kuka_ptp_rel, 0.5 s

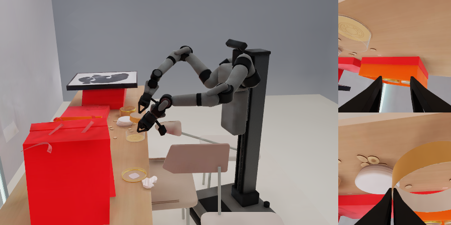R joints 40 142 59 -116 -7 -17 -50, 513 -240 104, 39 -16 -91, 38 93 0, 2. L joints -58 30 -48 -72 -121 -44 19, 599 94 132, 44 -51 -74, 62 77 -16, 35. Camera 992 1643 804, -32 -88 -34, -94 34 0

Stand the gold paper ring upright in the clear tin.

R: PTP_REL {A1 3.97, A2 11.88, A3 6.43, A4 4.90, A5 7.16, A6 8.88, A7 -2.62}
R: GRIP(0.6)
L: GRIP(36.2)
